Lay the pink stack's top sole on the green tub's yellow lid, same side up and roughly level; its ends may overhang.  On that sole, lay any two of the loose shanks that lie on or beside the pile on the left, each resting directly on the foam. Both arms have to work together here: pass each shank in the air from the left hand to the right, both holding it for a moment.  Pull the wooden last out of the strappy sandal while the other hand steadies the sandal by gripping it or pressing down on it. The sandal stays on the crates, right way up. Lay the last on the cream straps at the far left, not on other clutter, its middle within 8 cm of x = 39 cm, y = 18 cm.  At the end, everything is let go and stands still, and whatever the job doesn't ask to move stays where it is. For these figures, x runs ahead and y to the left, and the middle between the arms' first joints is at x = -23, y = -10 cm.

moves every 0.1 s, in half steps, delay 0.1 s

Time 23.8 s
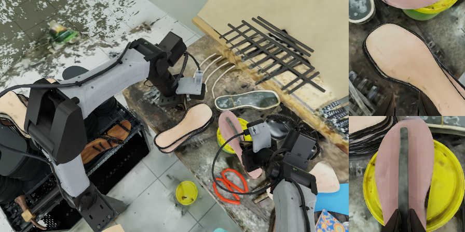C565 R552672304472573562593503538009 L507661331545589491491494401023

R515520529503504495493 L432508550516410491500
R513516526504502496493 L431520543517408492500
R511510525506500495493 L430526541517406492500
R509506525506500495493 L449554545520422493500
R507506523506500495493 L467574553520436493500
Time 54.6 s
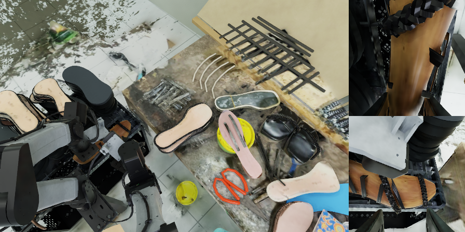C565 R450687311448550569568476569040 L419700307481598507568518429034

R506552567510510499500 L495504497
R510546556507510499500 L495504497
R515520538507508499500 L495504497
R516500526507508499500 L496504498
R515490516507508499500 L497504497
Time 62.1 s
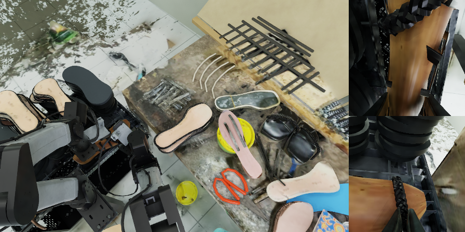C565 R450705331449543575571472565008 L419700307482598508568518429033

R514504509 L459488469497508505490
R515504508 L455490468495508507490
R512504505 L455494468498508504490
R511502503 L456496469501508504490
R508502500 L469496477501506504490
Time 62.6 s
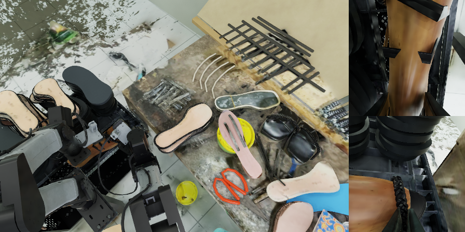C565 R450706331449544574571473566008 L414699304486599510566517427033

R507502499 L478496487500506508490
R507504499 L485494495498506507490
R507502499 L486494496498504507490
R507504499 L489494497498502507490
R507504499 L489494497498502507490
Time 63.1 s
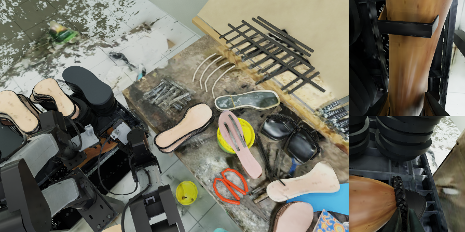C565 R450706331449544574571473566008 L412699302486598511565517426032

R507502499 L489494497498500507490
R507502499 L489494497498500507490
R507502499 L489494497498500507490
R507502499 L489494497498500507490
R507502499 L489494497500500506490
R507504499 L489494497500500506490
R507504499 L489494497
R506502500 L492496497
R506502500 L492496497
R506502500 L493496498
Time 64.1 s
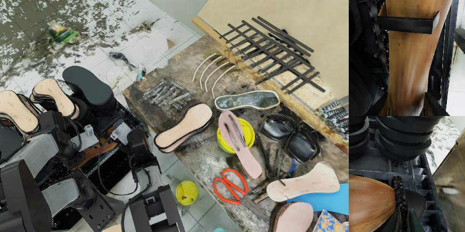C565 R450706331449544574571473565008 L412699302485598511564518425032

R506502500 L493496498
R506502500 L493496498
R506502500 L493496498
R506502500 L493496498
R506502500 L493496498
R503502500 L493496498
R503502500 L495498497
R503502500 L496498498
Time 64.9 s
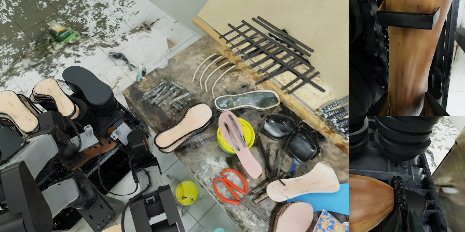C565 R450706331449543574571473565008 L411699301485598511564518425032

R503502500
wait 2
R503502500
L503502503499500501523
L505504506499500501523
L519510518500500500520
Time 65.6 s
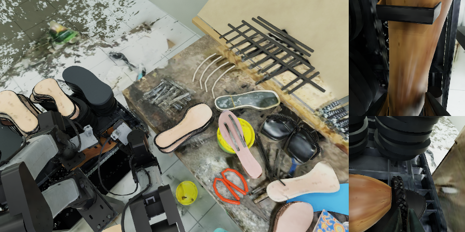C565 R450706331449543574571473565008 L410699301482598510564519425043

L538518533
L548522545505500493500
L548522554508496491500
L547518549512492487500
L543514542515492481500
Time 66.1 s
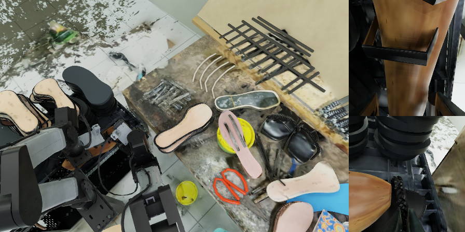C565 R450706331449543574571473565008 L413702304477597507560519422054

L535508533523494474500
L530506527527498470500
L527504519533502465500
L527502519539506462500
L530500524539510465500
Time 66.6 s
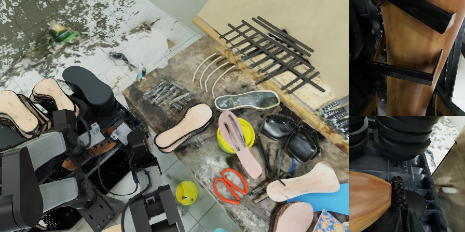C565 R450706331449543574571473565008 L415703306485597517566522428054

L530504519531516469500
L528508513520516480500
L525510507511516485500
L522508504505514490500
L521506503505510490500
